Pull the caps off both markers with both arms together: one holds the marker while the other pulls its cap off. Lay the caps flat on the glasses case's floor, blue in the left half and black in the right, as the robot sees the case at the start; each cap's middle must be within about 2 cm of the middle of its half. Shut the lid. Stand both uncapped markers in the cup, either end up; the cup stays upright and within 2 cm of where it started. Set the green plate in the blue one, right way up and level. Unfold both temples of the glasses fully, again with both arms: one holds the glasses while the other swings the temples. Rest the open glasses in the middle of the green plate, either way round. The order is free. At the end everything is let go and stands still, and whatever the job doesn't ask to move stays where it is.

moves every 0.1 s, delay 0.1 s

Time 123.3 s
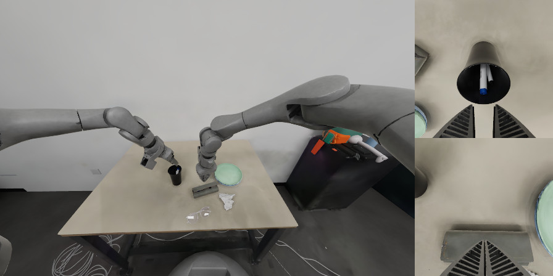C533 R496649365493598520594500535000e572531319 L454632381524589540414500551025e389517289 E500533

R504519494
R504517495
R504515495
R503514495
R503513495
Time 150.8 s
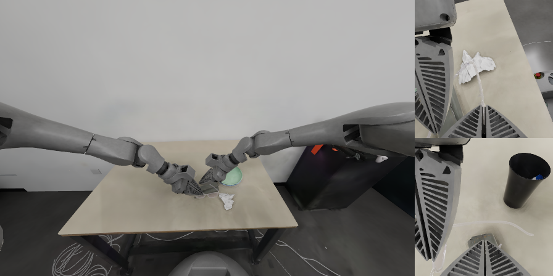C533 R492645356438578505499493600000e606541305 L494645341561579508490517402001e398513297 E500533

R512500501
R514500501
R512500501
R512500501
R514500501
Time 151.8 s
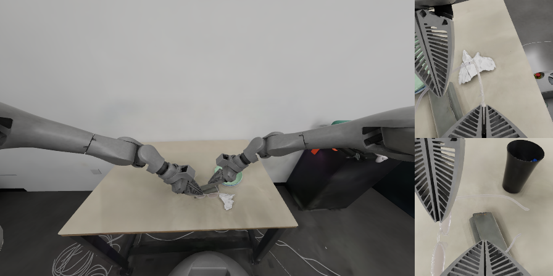C533 R505645356438578505499493600000e612540299 L494645341561579508490517402001e398513297 E500533

R514500503
R513501503
R510500503
R508500502
R508500502
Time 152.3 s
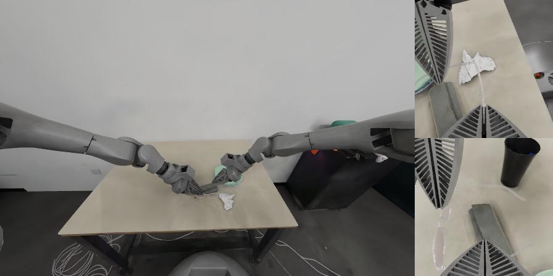C533 R510645357438578505499493600000e615540297 L494645341561579508490517402001e397513297 E500533

R508501501
R507501501
R507500501
R505500502
R503501502
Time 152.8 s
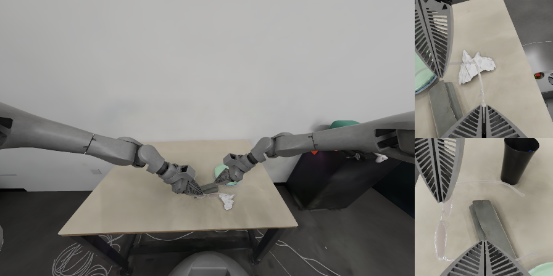C533 R513645357438578505499493600000e616540295 L494645341561579508490517402001e397513297 E500533

R498497502
R493493501
R493493501
R496489501
R499485501
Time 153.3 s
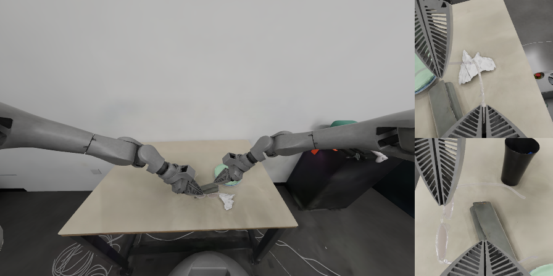C533 R512644356438578505499493600000e616539296 L494645341561579508490518402001e397513297 E500533

R501483501
R501483501
R501488502
R501488501
R501486500
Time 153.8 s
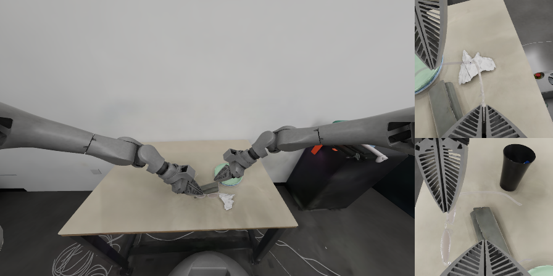C533 R512638356438578505498493600000e617536294 L494645341561579508490518402001e397513297 E500533

R502484500
R502484501
R501489501
R500495501
R500498501
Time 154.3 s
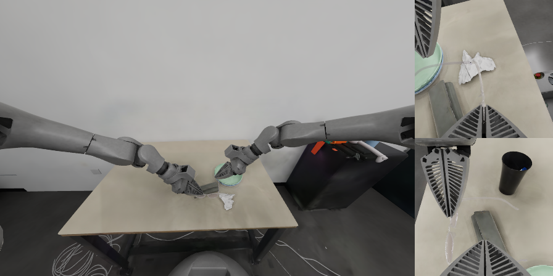C533 R513632356438578505499492600000e619533293 L494645341561579508490518402001e397513297 E500533

hold
hold
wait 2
R509499498500498498500e502495498
R534499491500493494500e506485493
R565499482500487488500e510474485
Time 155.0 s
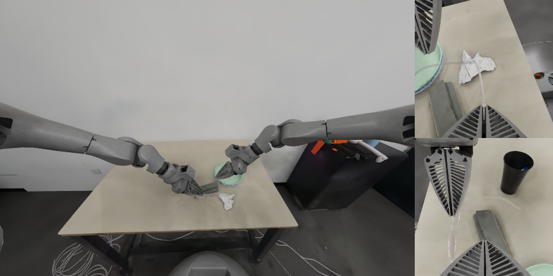C533 R517632354440580502496494600000e620531292 L494645341561579508490518402001e397513297 E500533

R583492480500485485500e512469481
R582488481500486485500e511471480
R557489489500491490500e507481485
R523492499501496496500e503491494
R506498501
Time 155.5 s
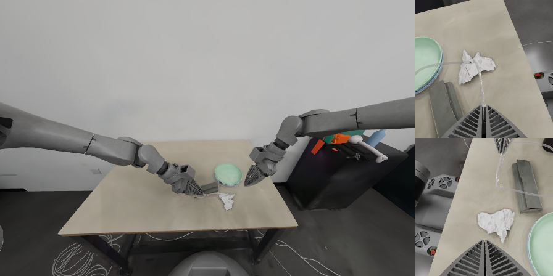C533 R550630343459590489475500597000e624521284 L494645341561579508490518402001e397513297 E500533

R503501499
R502502498
R502502498
R501502499
hold
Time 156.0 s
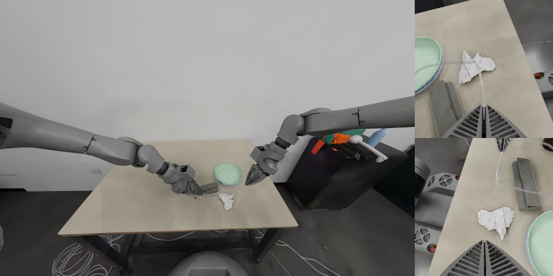C533 R551630343459591490474500597000e624520284 L494645341561579508490518402001e398513298 E500533

hold
L501501509500499501499e504500504
L507502531501494502499e513502513
L516506555501487502499e524506524
L529508568501482501499e534513532
L545509566499480500499e542520534
L559509552495480498499e546526533
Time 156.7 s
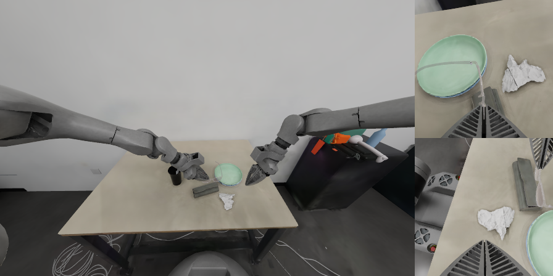C533 R551630343460591490474500597000e624520284 L505643367558578523511520403001e408515307 E500533

L567511531491482496499e546531528
L565512511489484495499e542531521
L554512496489488496499e533526514
L535510491492493497499e521518508
L514509493496498499499e509509503
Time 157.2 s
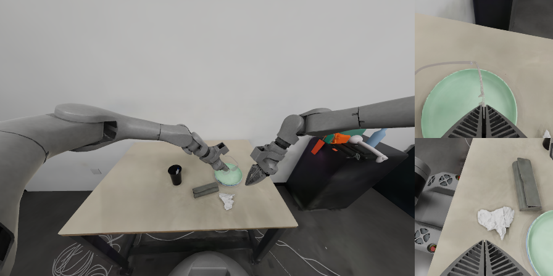C533 R551630343460591490474500597000e624520284 L535643380557577529539505408001e427527318 E500533

L502505497
L499502499
L499502499
L499502499
L499502499
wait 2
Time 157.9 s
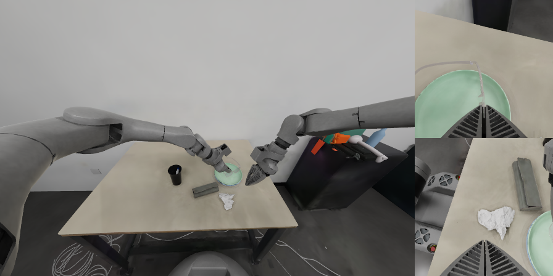C533 R551630343460591489474500597000e624520284 L537645379557578527540503409001e429529318 E500533

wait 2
L500505501
L499509501499499499499
L501511500
L502511501499499499499
L502512500
L502512499
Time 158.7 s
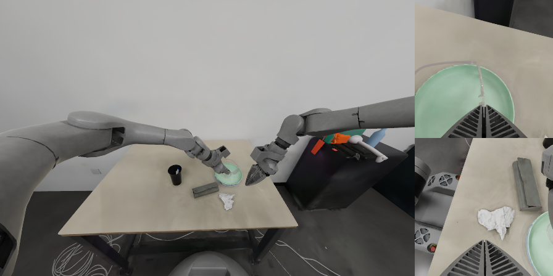C533 R551630343460591489474500597000e624520284 L536649380557578527542501409001e430532318 E500533

L502512499
L502512499
L503511499
L503509499
L503506499
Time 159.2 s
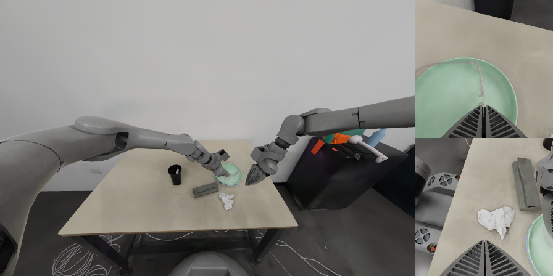C533 R551630343460591489474500597000e624520284 L536655380557578527542501409001e431535319 E500533

L502504499
L502502499
L502501500
R500500500500500500532 L502500500500500499519
R500500500500501500532 L502500499500500499519
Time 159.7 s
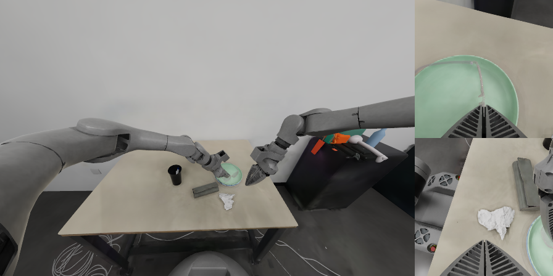C533 R551630343460591489474500597005e624520284 L536656380557578527542501409003e432536319 E500533

R500500500500501500521 L502500499500500499514
hold
hold
hold
hold
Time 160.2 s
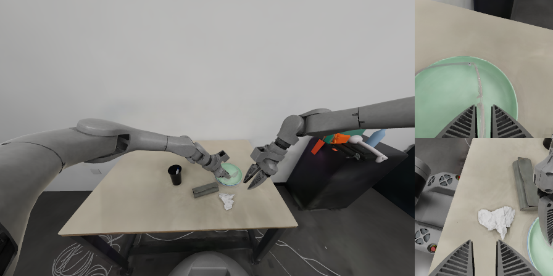C533 R551630343460591490474500597030e624520284 L536656380557577527542501409018e432536319 E500533

L499494499
L498488499
L496484501
L495488503
L495487503
L495485502
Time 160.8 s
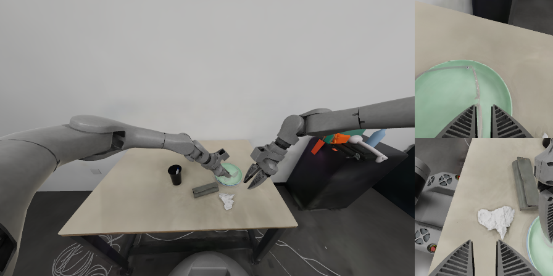C533 R551630343460591490475500597030e624520284 L536652378558577526541500409018e429533318 E500533

L495483502
L496488503
L496488503500500501511
L496487502500500501511
L497486501500500500506
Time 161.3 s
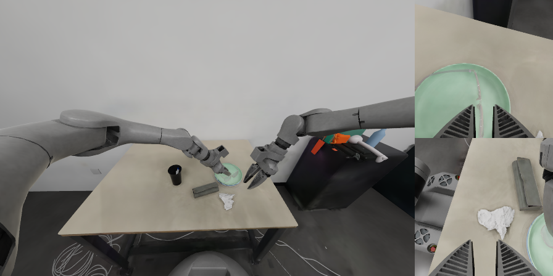C533 R551630343460591490475500597030e624520284 L534646378558577526542500409025e427530318 E500533

L497488500
L496489501
L497490501
L498491501
L498492501500500500511
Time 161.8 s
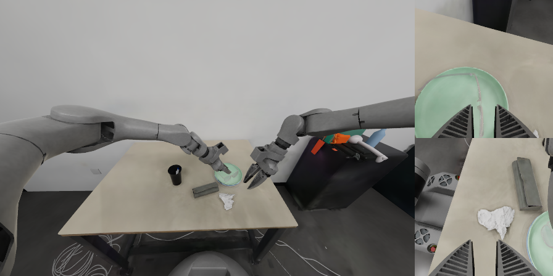C533 R551630343460591490475500597030e624520284 L533642378558577526541500409028e425527317 E500533

L497492501500500501511
L497492501500500501507
L498492501
L498494501
L498494501
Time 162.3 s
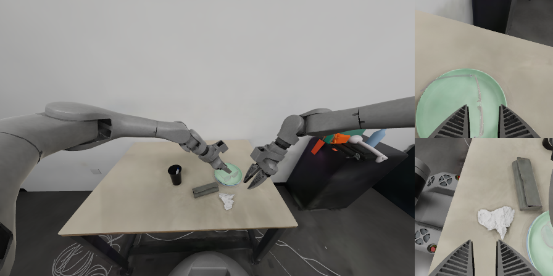C533 R551630343460591490475500597030e624520284 L533639377558577526541500409039e424525316 E500533

L498494501
L498494502
L498495502
L498496502
L498496501
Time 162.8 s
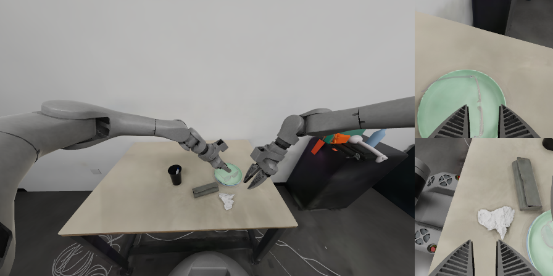C533 R551630343460591490475500597030e624520284 L532637377558577526541500409039e423524316 E500533

L499495501
L499495502
L498496502
L498496502
L498495502
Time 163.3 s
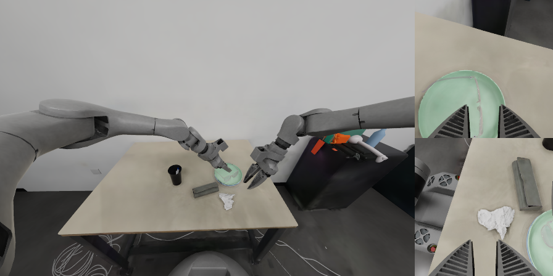C533 R551630343460591490475500597030e624520284 L532636377558577526541500409039e423523316 E500533

L498495502
L498496502
L498496502
L498496502
L499497502
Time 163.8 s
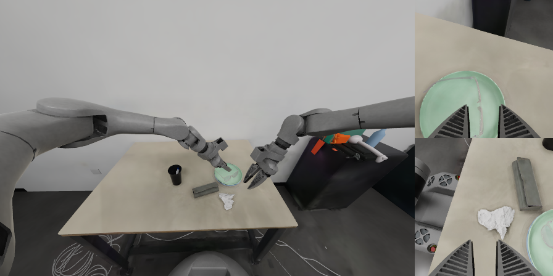C533 R551630343460591490475500597030e624520284 L532635377558577526541500409039e422522316 E500533

L499498501
L499498501
L499499501
hold
hold
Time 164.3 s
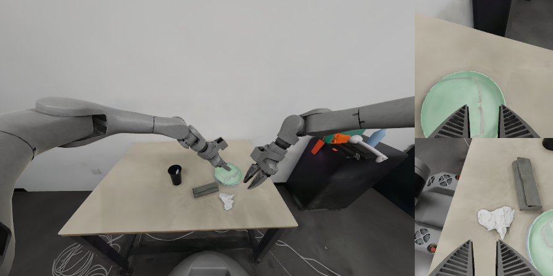C533 R551630343460591490475500597030e624520284 L532634377557578526541500409039e422522316 E500533

hold
hold
hold
hold
hold
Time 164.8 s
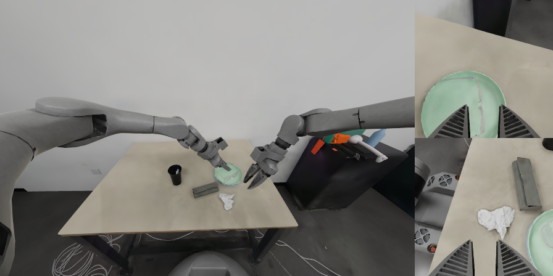C533 R551630343460591490475500597030e624520284 L532634377557578526541500409039e422522316 E500533

hold
hold
hold
hold
hold
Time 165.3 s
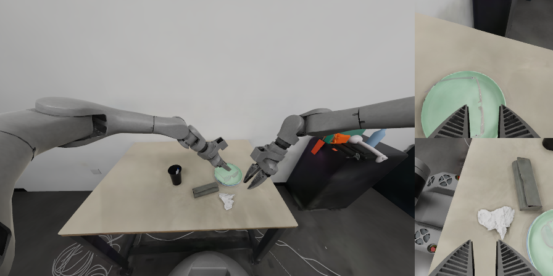C533 R551630343460591490475500597030e624520284 L532634377557578526541500409039e422522316 E500533

done
